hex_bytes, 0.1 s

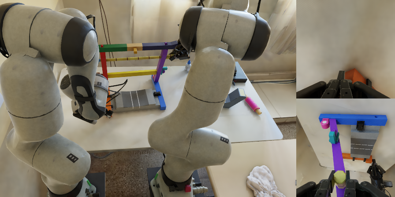R 167 653 891, -71 71 -3, 17 13 -98, 23. L -144 888 671, 36 90 24, -85 21 49, 0. Camera 922, 5 74 67, 100 -7 0

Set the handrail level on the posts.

7FD8018067BF805840FEA800800800800800800FF0
